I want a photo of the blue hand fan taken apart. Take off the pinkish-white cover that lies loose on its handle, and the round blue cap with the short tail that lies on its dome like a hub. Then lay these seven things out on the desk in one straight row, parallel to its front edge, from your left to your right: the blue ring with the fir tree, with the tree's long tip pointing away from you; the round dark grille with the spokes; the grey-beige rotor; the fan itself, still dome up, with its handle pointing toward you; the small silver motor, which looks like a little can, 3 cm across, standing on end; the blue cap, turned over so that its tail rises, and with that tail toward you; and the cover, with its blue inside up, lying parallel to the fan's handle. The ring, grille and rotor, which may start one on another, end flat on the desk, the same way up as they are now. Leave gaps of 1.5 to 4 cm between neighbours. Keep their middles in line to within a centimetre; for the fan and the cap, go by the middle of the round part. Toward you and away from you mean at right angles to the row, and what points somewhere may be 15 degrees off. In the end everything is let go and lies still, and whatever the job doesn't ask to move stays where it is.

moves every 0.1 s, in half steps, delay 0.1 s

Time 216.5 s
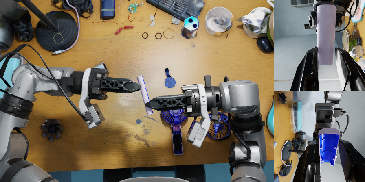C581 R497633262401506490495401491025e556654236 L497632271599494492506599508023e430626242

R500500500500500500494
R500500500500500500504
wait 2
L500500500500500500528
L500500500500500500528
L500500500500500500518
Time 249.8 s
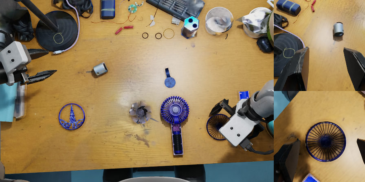C581 R546677250464586465430500572078e581613232 L441657291570562536545500411047e423619231

hold
hold
hold
R500512500
R502520500
R502524500
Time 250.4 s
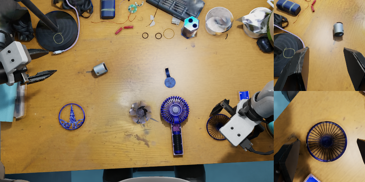C581 R546678250463586465432500573078e581613232 L441657291570562536545500411047e423619231

R502520500
R500518500
R500518500
R500518500
R502516500
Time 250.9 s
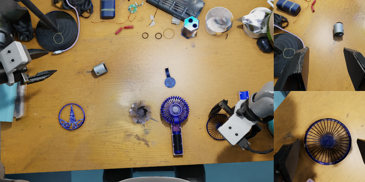C581 R547682250463586465432500573078e581615233 L441657291570562536545500411047e423619231

R500510500
R500506498
hold
hold
hold
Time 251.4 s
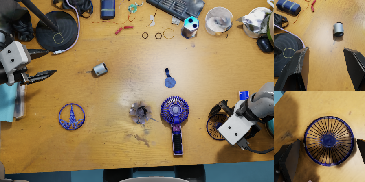C581 R547683250463586465432500573078e580616233 L441657291570562536545500411047e423619231

hold
hold
hold
R500500500500498500494
R500500500500500500494
R500500500500500500488
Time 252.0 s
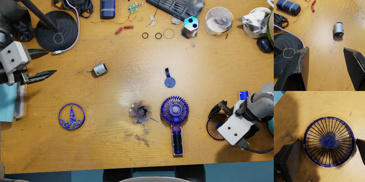C581 R547683250463586465431500572074e580617233 L441657291570562536545500411047e423619231

R500500502500500500488
R500500502500500500488
R500500500500500500494
R500500502500500500494
R500484502500500500494
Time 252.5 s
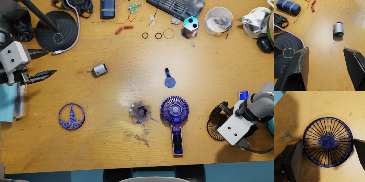C581 R547683250463586465431500572070e581616233 L441657291570562536545500411047e423619231

R500470500500500500504
R498442500
R494422502
R474422503502504502500
R456434504500506502500
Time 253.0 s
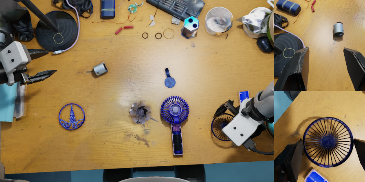C581 R547672250464587466432500573070e581611232 L441657291570562536545500411047e423619231

R434460503500510502500
R422480507500514502500
R414494508500516500500
R442496505500512500500
R444496506500512500500
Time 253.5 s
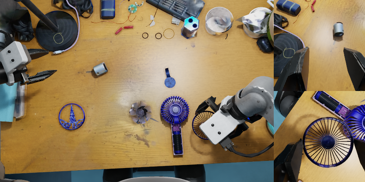C581 R532668251461587469438501579070e579610235 L441657291570562536545500411047e423619231

R436496509502514500500
R417496510502516500500
R446496506502512498500e485528531
R448496508502512498500e478530535
R437494513504514500500
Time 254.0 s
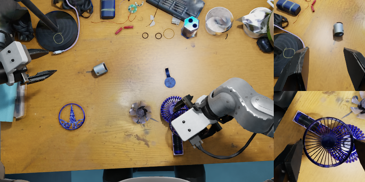C581 R518668252459586471446502584070e575615243 L441657291570562536545500411047e423619231

R421494517504516500500
R448496510502512500500
R450496510502514498500
R437494511504514500500
R417494510502516502500
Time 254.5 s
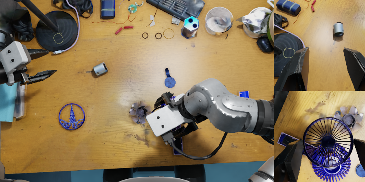C581 R503667254456587476453501588070e566620252 L441657291570562536545500411047e423619231

R449496514502514500500
R449494518504516500500
R437492519504516500500
R417492516502516502500
R447494518504514500500
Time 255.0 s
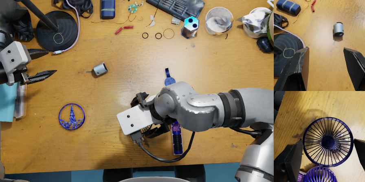C581 R488668255454587480462502593070e551624260 L441657291570562536545500411047e423619231

R447492518504514502500
R433490519504514504500
R415490518502516504500
R447490520504514502500
R457510518504512502500
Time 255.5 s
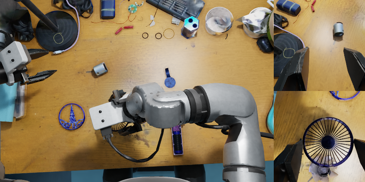C581 R475668257453587484472502596070e538628262 L441657291570562536545500411047e423619231

R457526514504510504500
R464522508504506504500
R483526511506504502500
R492530508506500504500
R490532504
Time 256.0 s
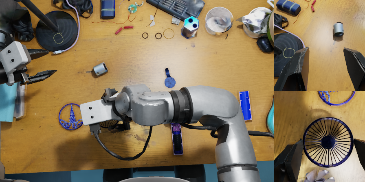C581 R471675258452587487477502597070e533631260 L441657291570562536545500411047e423619231

R490524504504498504500
R492518506
R492508502
R490506502
R490506502
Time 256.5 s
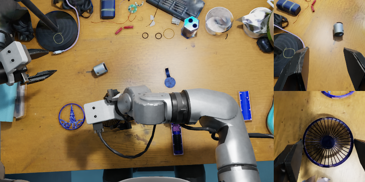C581 R471680259452587487477502597070e534634259 L441657291570562536545500411047e423619231

R490508500
R490508500
R490508500
R490504502
R490498502
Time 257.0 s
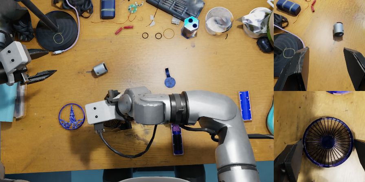C581 R471683259452587487477502597070e534635259 L441657291570562536545500411047e423619231

R492494500
R494494500
R492494500
R492494500
R494494500
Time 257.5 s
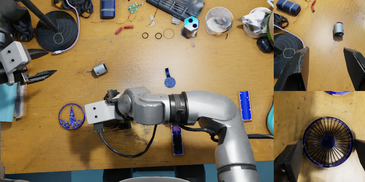C581 R470683259451587488477501597070e534636258 L441657291570562536545500411047e423619231

R496496500
R498496500
R498496500
hold
hold
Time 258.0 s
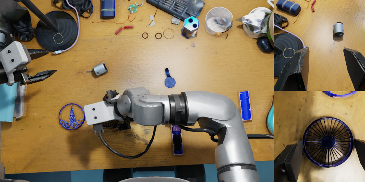C581 R470683259451586488476500597070e534636258 L441657291570562536545500411047e423619231

hold
hold
R500500500500500500514
R500498500500500500510
R500486500500500500507
R500472500
